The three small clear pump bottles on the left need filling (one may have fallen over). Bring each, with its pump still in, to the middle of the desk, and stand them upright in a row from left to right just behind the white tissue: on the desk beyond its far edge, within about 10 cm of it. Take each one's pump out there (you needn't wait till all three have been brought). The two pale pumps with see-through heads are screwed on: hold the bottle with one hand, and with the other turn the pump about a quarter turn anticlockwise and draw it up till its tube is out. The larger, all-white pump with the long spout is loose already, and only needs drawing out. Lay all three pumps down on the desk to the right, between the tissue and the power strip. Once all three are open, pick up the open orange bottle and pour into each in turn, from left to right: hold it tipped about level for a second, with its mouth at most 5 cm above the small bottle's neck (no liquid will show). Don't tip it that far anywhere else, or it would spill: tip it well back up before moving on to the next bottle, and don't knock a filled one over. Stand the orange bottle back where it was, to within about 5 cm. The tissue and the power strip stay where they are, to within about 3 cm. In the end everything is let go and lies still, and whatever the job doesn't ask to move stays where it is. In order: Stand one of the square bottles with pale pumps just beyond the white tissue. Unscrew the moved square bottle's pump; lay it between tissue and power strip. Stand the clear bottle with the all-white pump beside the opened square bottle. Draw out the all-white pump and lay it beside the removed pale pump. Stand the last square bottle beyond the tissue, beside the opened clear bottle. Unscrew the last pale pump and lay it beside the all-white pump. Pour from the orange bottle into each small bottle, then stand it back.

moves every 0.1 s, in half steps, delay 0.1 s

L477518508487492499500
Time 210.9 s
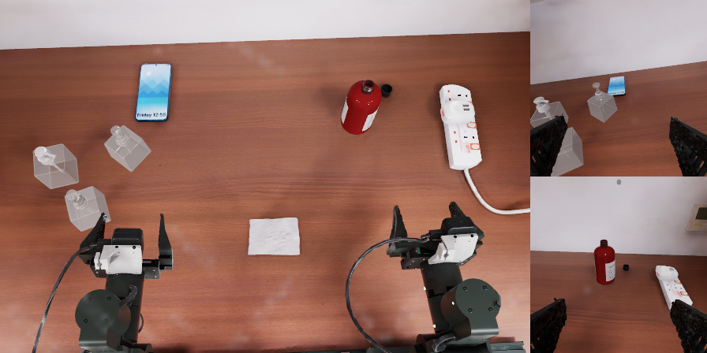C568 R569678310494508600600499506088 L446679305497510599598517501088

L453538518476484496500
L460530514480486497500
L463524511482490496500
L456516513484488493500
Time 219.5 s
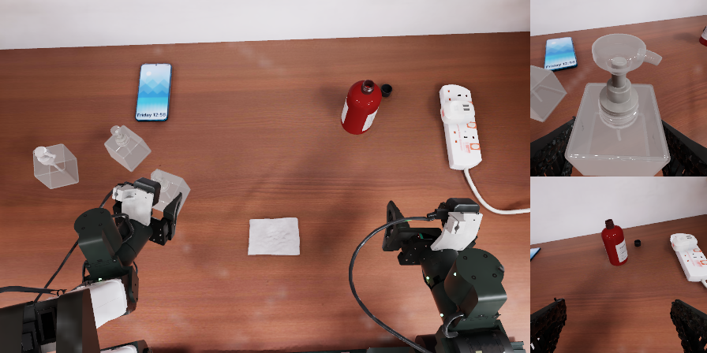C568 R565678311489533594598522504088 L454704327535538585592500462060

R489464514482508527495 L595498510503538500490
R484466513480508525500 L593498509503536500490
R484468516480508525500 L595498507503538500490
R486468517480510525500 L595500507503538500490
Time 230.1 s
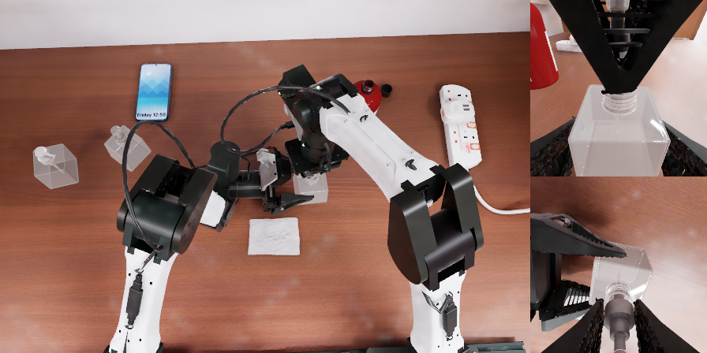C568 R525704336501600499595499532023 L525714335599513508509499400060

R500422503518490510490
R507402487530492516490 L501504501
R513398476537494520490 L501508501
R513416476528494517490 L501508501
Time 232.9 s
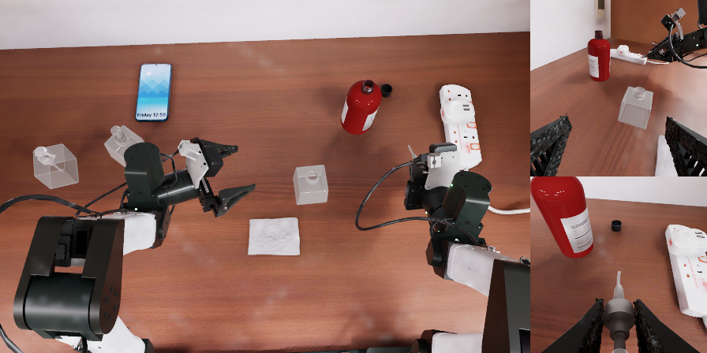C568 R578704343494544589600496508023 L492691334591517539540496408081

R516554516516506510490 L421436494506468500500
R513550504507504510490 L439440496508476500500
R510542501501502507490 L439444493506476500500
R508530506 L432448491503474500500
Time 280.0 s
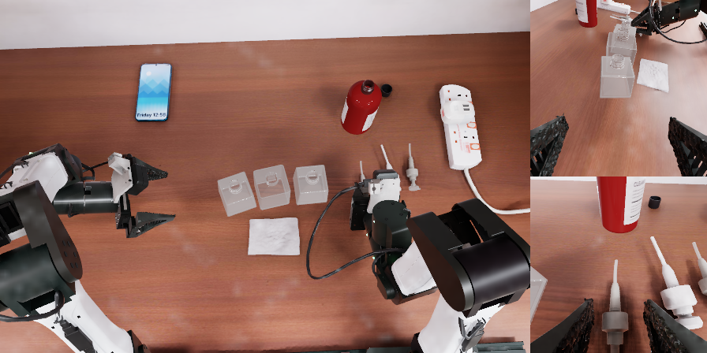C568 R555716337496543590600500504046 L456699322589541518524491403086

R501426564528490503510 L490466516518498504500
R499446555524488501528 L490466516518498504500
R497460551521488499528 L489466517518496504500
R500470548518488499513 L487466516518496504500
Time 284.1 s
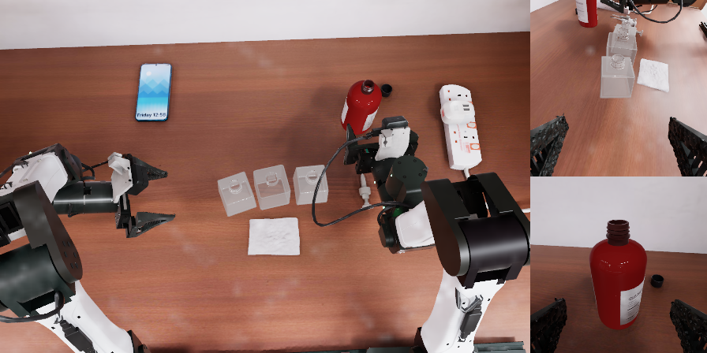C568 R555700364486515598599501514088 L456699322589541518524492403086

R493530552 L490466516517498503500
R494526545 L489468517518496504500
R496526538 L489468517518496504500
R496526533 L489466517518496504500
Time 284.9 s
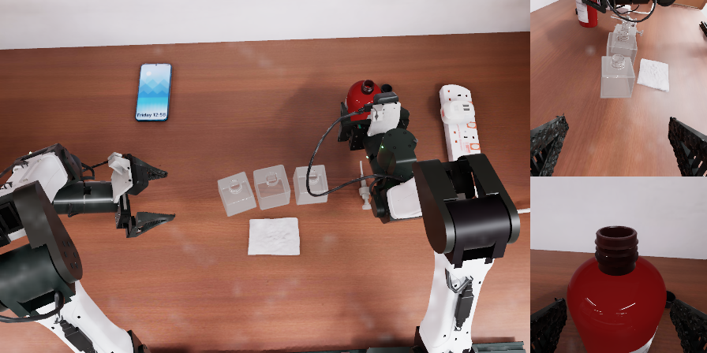C568 R553702377486515598599501514088 L456699322589541519524492403086

R497526517 L490466516517498503500
R497526517 L491470514516498501500
R499526516 L493474513514498503500
R499526510 L493474513513498501500
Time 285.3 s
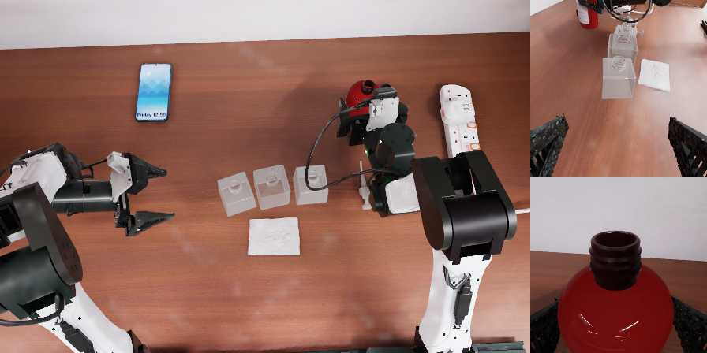C568 R553702380486515598599501514088 L456698323589542519524494403086

R499526504494500500500 L492474511513498501500
R500526500494500500492 L492474511513498501500
R500526500493500499492 L493474513513498501500
R500524500494500500484 L493474513513498501500
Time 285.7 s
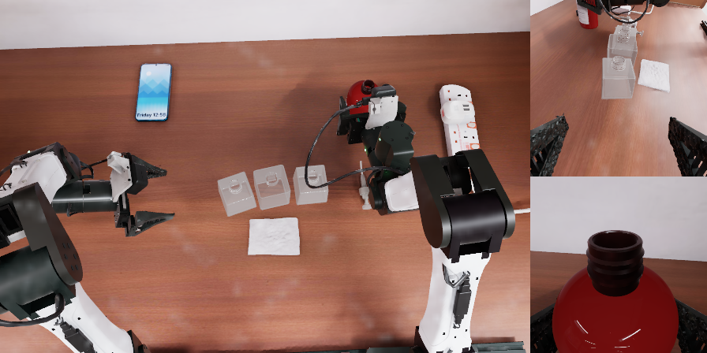C568 R553702381486516598599501514083 L456698322589541519524494403086

R500522500496500499484 L493474513513498501500
R500522500494500500484 L493474513513498501500
R501524501494502500484 L493474513513498501500
R503522500496502499484 L493474513513498501500
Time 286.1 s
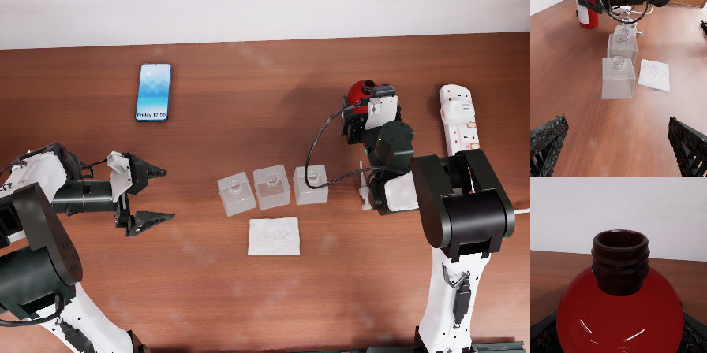C568 R552702381485516598599501515065 L456698323589542519524494403086

R503522500496502499492 L493478510513498501500
R503524500494502500492 L494486508508498500500
R503524500494502500492 L496494504
R503522500496502499490 L497496503
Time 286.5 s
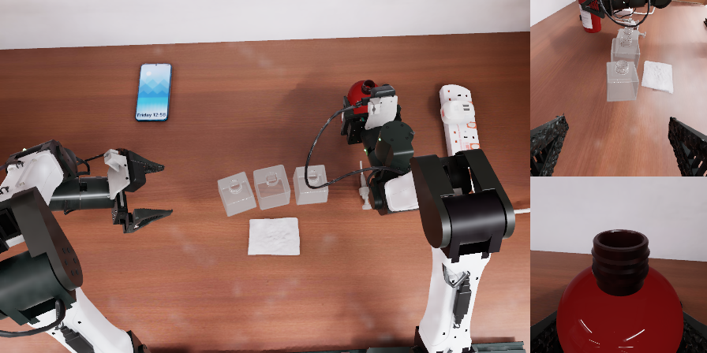C568 R552703381485516598599501515065 L456696324588542521524499403086

R503522500496502499490 L497496503
R503522500494502500490 L497496503
R503522500496504499490 L497496503
R503522500496504499490 L497496503
R503522500494502500490 L497496503
R501522501 L497498503
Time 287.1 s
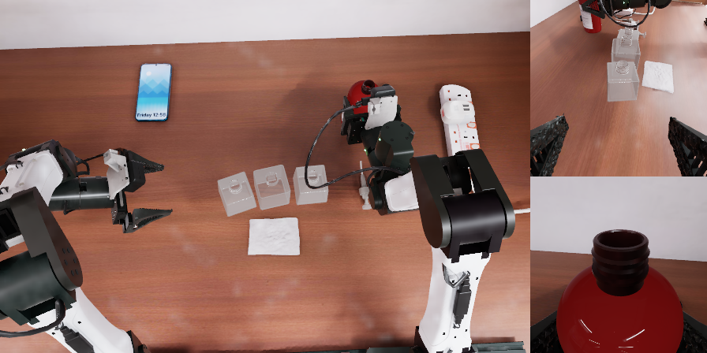C568 R552703381485516598599501515065 L455695324588542522524499403086

R501522501 L500498503
R503522500496502499490
R503522500496502499490
R503522500494502500490
R503522500494502500490
R503522500496502499490
R503522500496504499490
R503524500494504500490
R503522500494502500490
R501522501
R503522500
R503522500
R503522500496502499490
R503522500496504499490
R503522500494504500490
R503522500494502500490
R503522500
R500490489487500499490
R497458477480498497490
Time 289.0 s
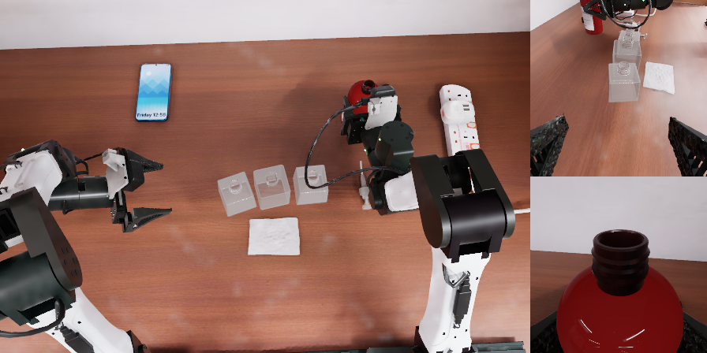C568 R552702381485516597599501515065 L455695324588541522525500403086

R494424466477496497490
R492400460483494500490
R479376453493492501490
R465354450501490504490
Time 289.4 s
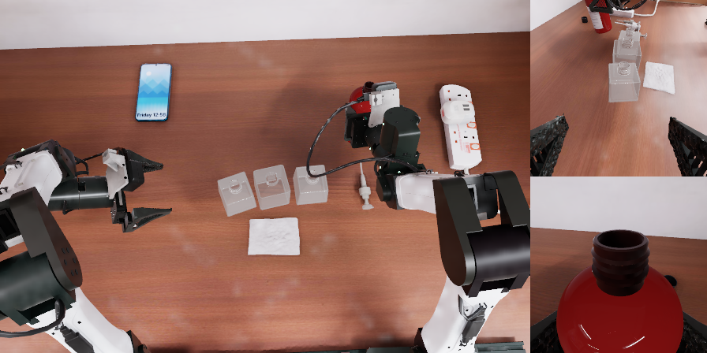C568 R553700374485539591599501516065 L455695324588541522525500403086

R456364448504492504490
R442388442504490504490
R441406443503492506490
R448416442500496506490
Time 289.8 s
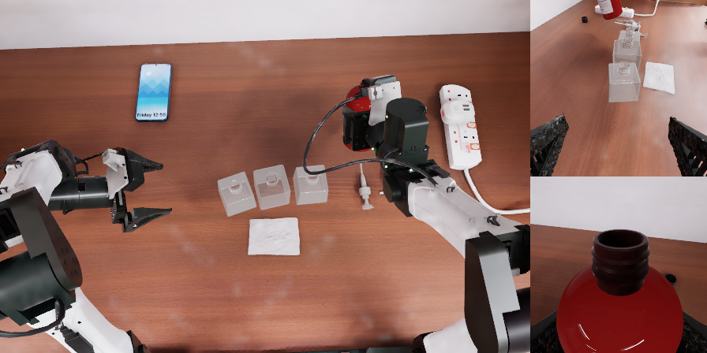C568 R547687364480546586598502522065 L455695324588541522525500403086

R452418441500500506490
R452414443503502506490
R465418465508504508490
R463422466508504508490
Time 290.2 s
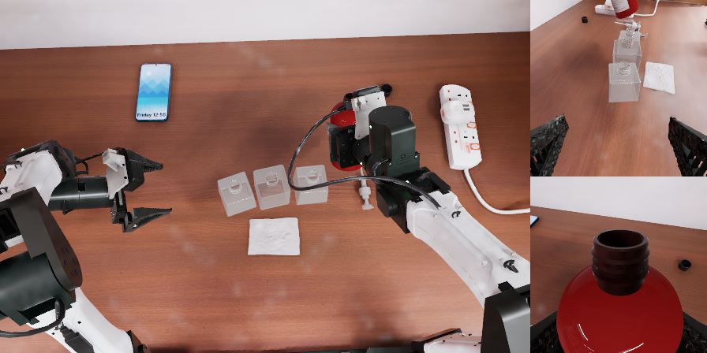C568 R538682352476554580596503527065 L455695324588541522525500403086

R458426460506504508490
R445422450503502508490
R438422455506502511490
R436428459507504513490
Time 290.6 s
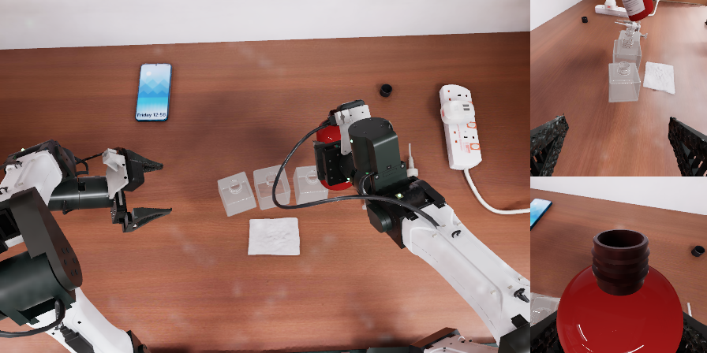C568 R531682342475562575596503529065 L455695324588541522525500403086

R438442460506506511490
R439460462503508511490
R439468465503508511490
R439472467503508511490
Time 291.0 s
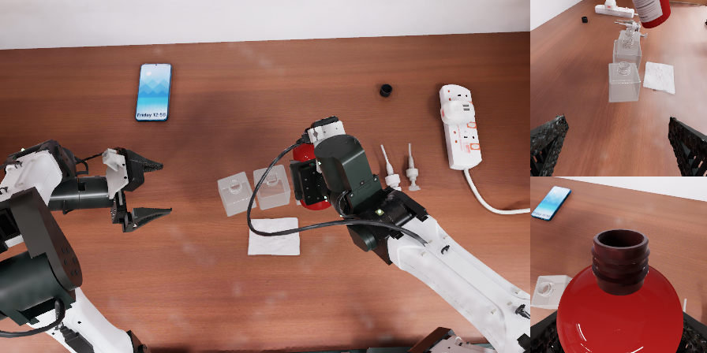C568 R521682333472566570594505533065 L455695324588541522525500403086

R455470483504510510490
R452478483500510508490
R446488480499510507490
R434498467496506507490
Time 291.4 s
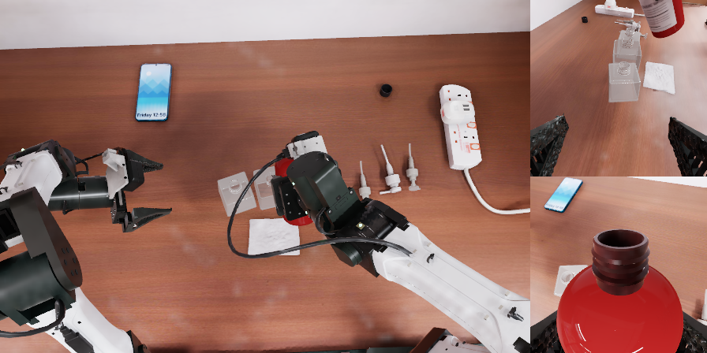C568 R513684326471568567594507533065 L455695324588541522525500403086

R449492480499508507490
R448494484499508510490
R442496487499510510490
R428504479496506507490
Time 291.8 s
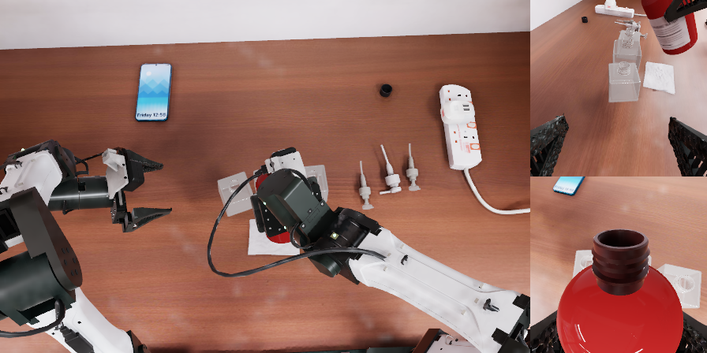C568 R504689320471573562593508535065 L455695324588541522525500403086

R445496487499506507490
R445500496499508507490
R439504501497508508490
R428510499496506507490
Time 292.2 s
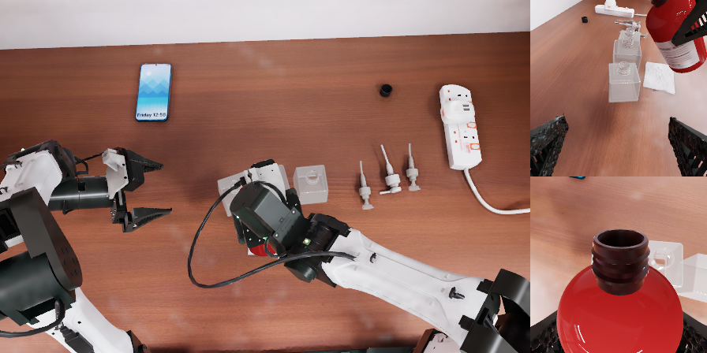C568 R496694316470576557593510535065 L455695324588541522525500403086

R441508497496504507490
R459502504486506506490
R475498508475506503490
R476502510465506501490
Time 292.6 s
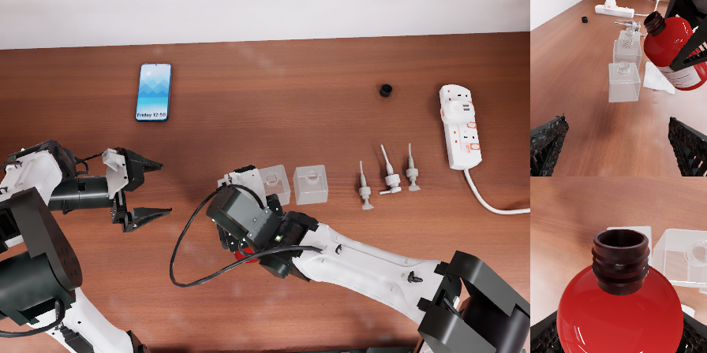C568 R490700314472582550593510535065 L455695324588541522525500403086

R477506514463508503490
R479502513473506507490
R479500507470506507490
R480498503465504504490
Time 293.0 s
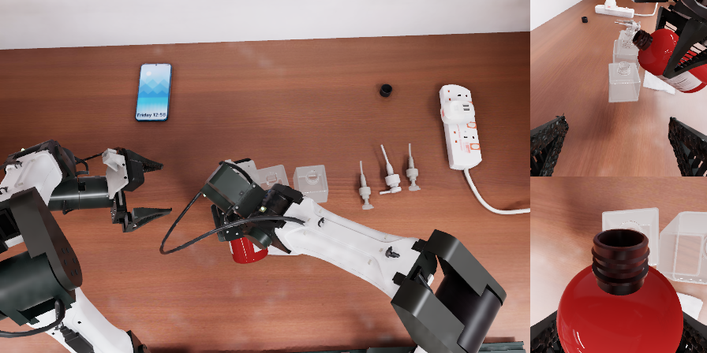C568 R489704314477592533594513531065 L455695324588541522525500403086

R479494507475504506490
R477488506472504506490
R483484497465504501490
R480480500458504500490
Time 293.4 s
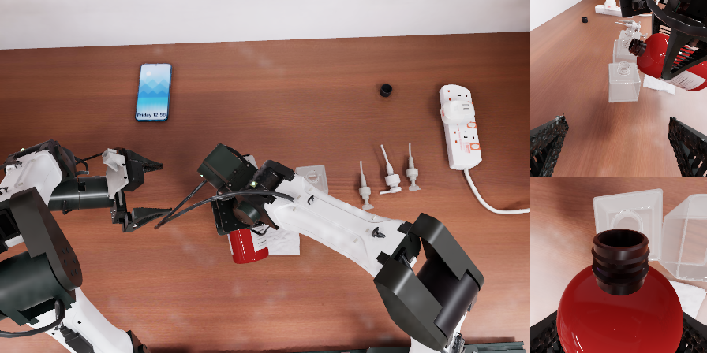C568 R490705314481597516595514527065 L455695324588541522525500403086

R477478503456504501490
R477476503455502503490
R476474501455500503490
R477480500470500507490
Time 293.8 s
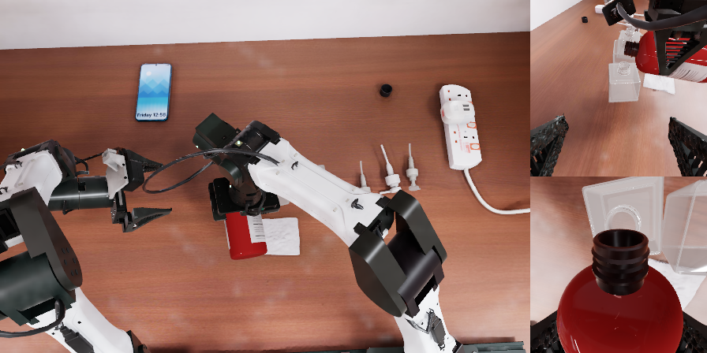C568 R490703315487599491597514520065 L455695324588541522525500403086

R476488499486498511490
R482488493493498510490
R484488493496498507490
R489490494496498504490
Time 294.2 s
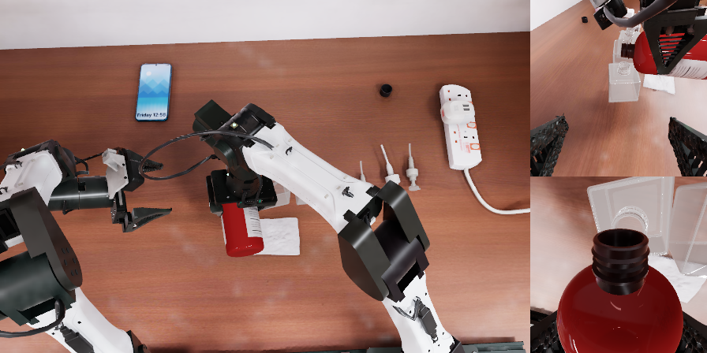C568 R488702315485598483597518518065 L455695324588541522525500403086

R490492496
R490492496
R492494494
R492496494
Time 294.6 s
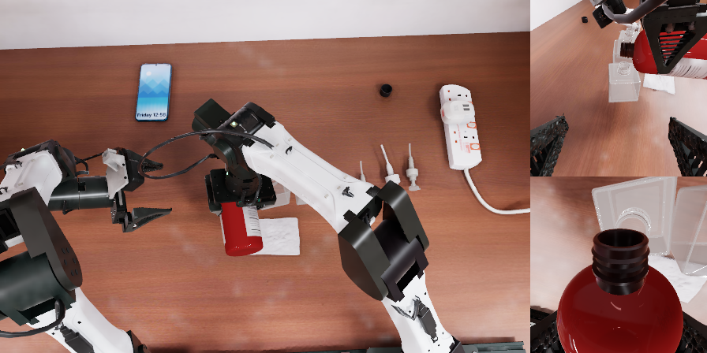C568 R488701315485597483597518518065 L455695324588541522525500403086

R492496494
R492496494
R492494494
R492494494
R492494494
R492494494
R492494494
R492494494
R493496496
R496498496
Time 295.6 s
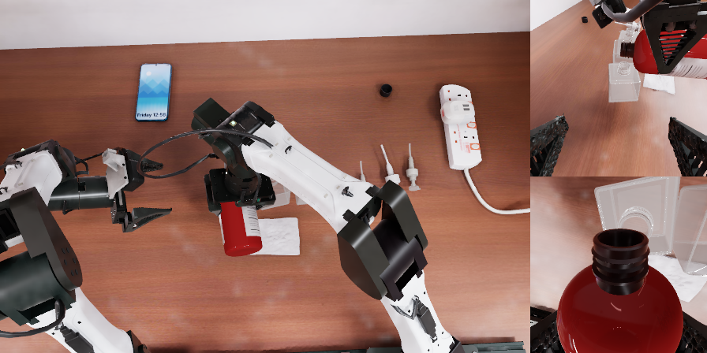C568 R487701315484597482596519518065 L455695324588541522525500403086

R496500496
R497500497
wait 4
R500492492506500503490
R503486486511500503490
R509486480527502504490
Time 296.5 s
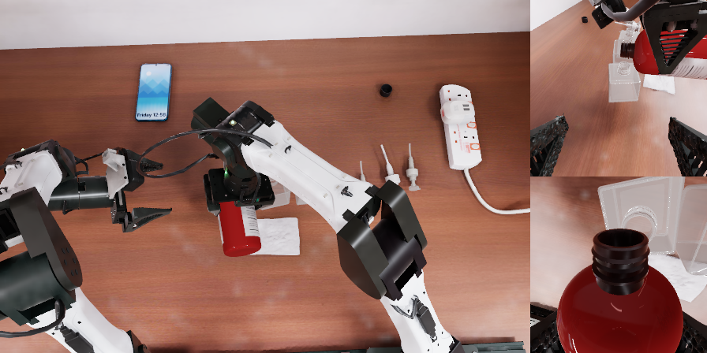C568 R487702315484597482596520518065 L455695324588541522525500403086

R510474476541502507490
R509462483552502510490
R513464493555504510490
R517474503557508506490
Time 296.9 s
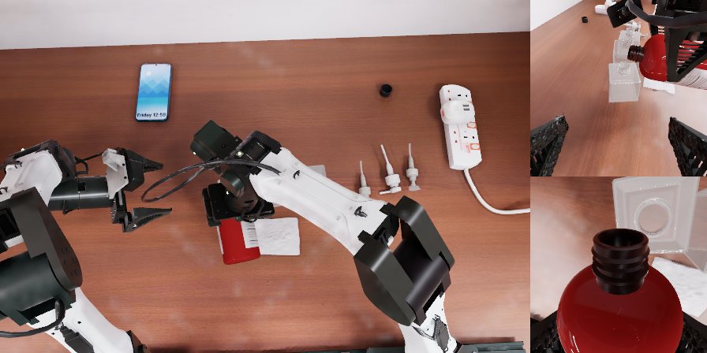C568 R485702312477597500594522525065 L455695324588541522525500403086

R523480506554510503490
R523470506555510501490
R524456507558510504490
R521442510561512507490
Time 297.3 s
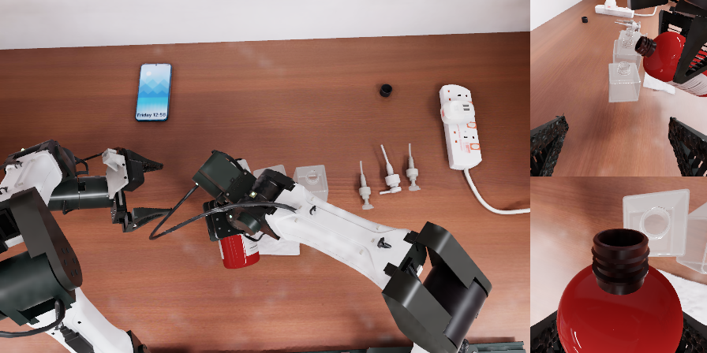C568 R485702311472593523593520531065 L455695324588541522525500403086

R523436511562512509490
R528440514562512509490
R538448516562514509490
R568458520552514504490
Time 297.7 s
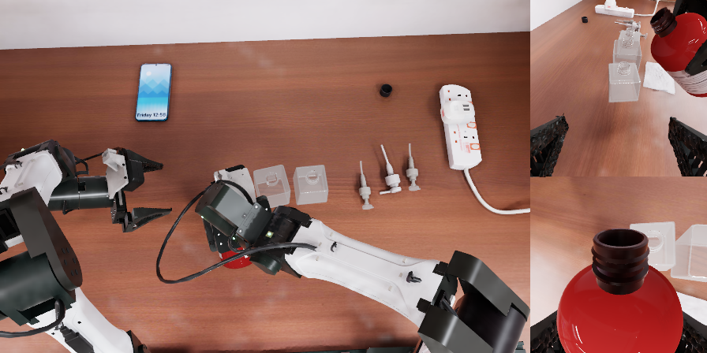C568 R485696311466581547592518536065 L455695324588541522525500403086

R595464524544512501490
R602466528537510500490
R600472535514510497490
R593482537496510493490
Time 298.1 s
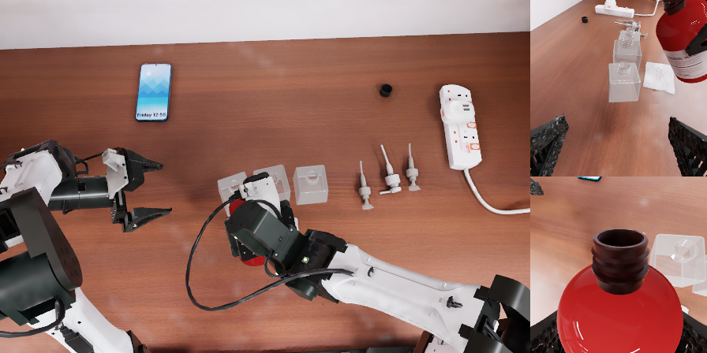C568 R495694312464572559592514538065 L455695324588541522525500403087

R568488528490506496490
R531494517483502500490
R506492514475500503490
R493498518467502501490
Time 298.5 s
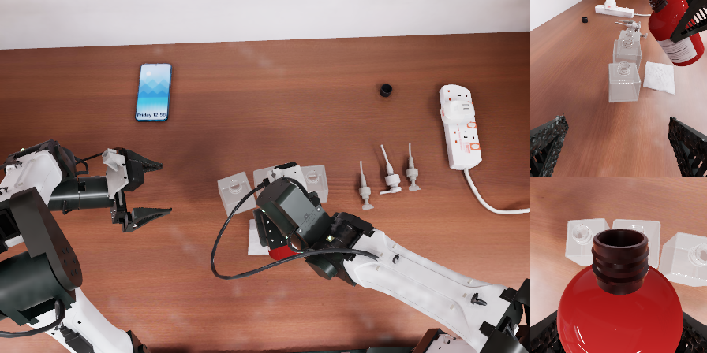C568 R507697314472582550594512533065 L455695324588541522525500403087

R487506521467502501490
R489506514477502503490
R492504511476502501490
R493502510472502500490
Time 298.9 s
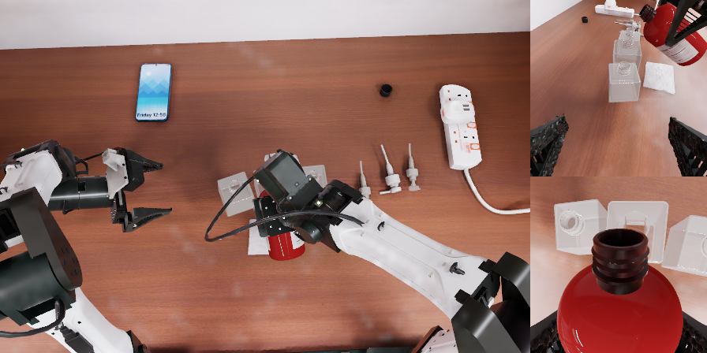C568 R507700315475592532594515530065 L455695324588541522525500403087

R493498516482504501490
R493494513477502500490
R496488507469502497490
R493484510463502497490
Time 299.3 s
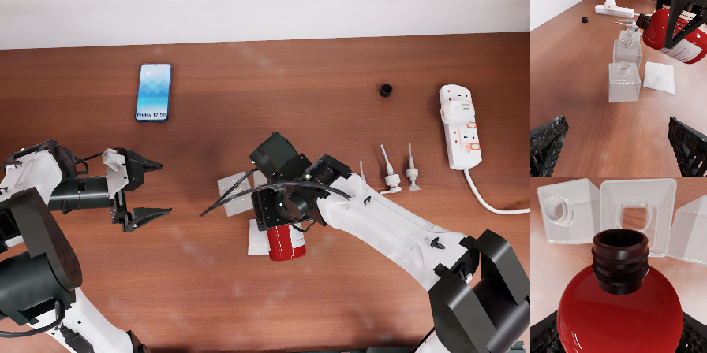C568 R507702315480597514595516526065 L455695324588541522525500403087

R492482511462502499490
R490480510460500500490
R489478511460500500490
R489486508475500503490
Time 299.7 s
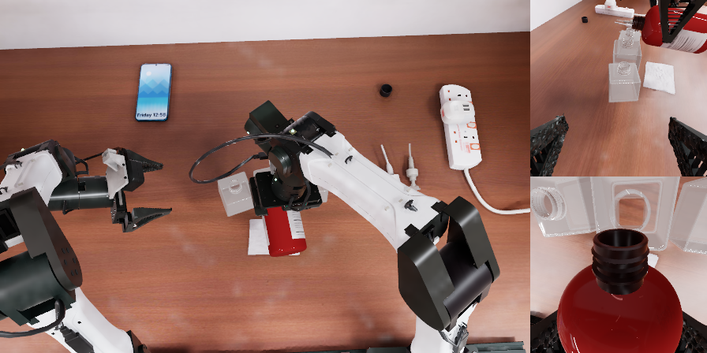C568 R507699315485598489597517520065 L455695324588541522525500403087

R490494507492500506490
R496496501
R500496500
R501496501
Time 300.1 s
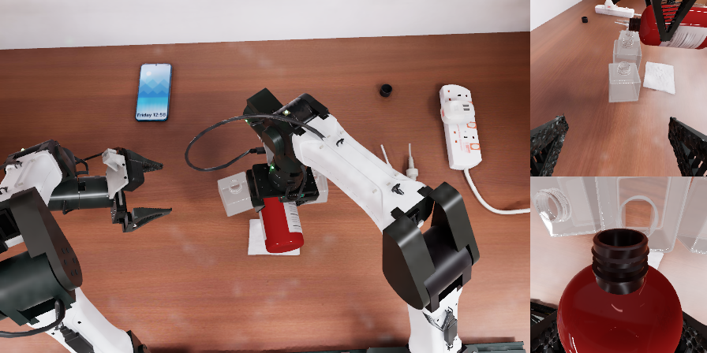C568 R506698316484597482596519518065 L455695324588541522525500403087

hold
R501496501
R501496501
R501496501
R501496501
R501496501
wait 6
R501490493506500503490
R503484486511500503490
R506484480527500504490
R507484479540500506490
R509492480545502503490
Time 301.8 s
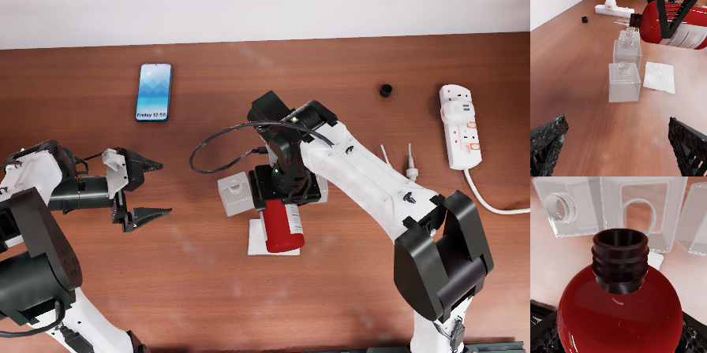C568 R506697316479597491595522520065 L455695324588541522525500403087

R511502483545504500490
R514508492545506500490
R517508497547508499490
R517492497549508499490
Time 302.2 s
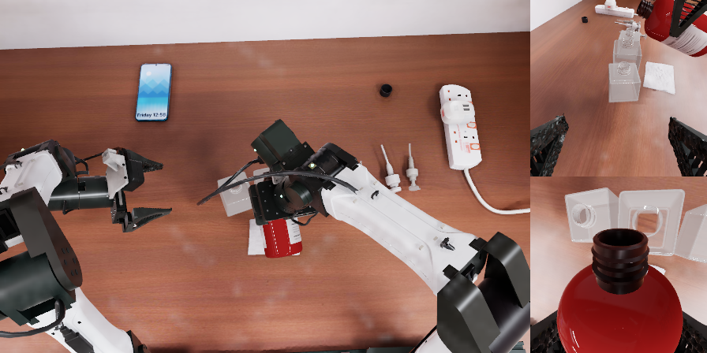C568 R505696314472595516593523528065 L455695324588541522525500403087

R516478499551508500490
R516470501552508501490
R516466504554510503490
R525476506554512500490
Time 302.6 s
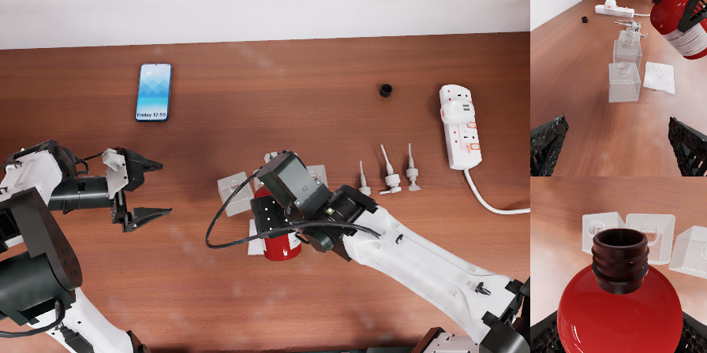C568 R505692313466585539592521534065 L455695324588541522525500403087

R534484509554512500490
R562500514544512499490
R585514520534510494490
R595520521525508492490
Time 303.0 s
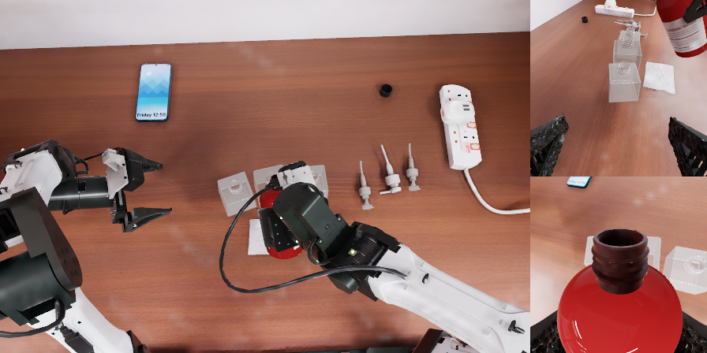C568 R508690313462571559591518537065 L455695324588541522525500403087

R595526530507508490490
R583530527490504487490
R558528518484498490490
R527530510475494491490
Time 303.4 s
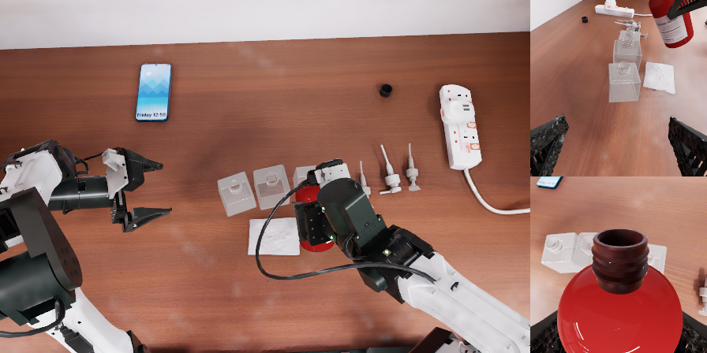C568 R524694318469573561594514532065 L455695324588541522525500403087

R503528511466494494490
R491530514459496493490
R486522520463498497490
R486510520477498500490
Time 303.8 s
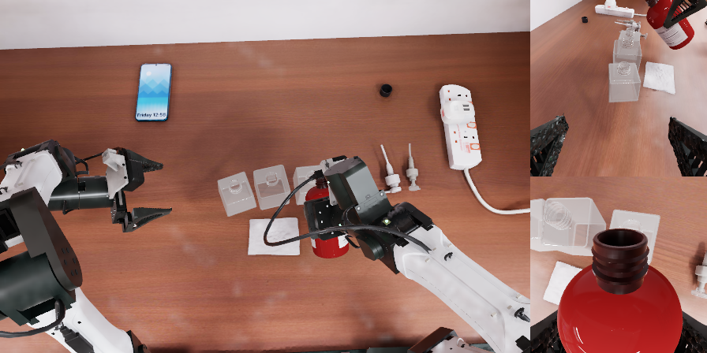C568 R528701317473587542594515530065 L455695324588541522525500403087

R489510517475498497490
R492514511469500494490
R491514514476500496490
R492508511473500496490
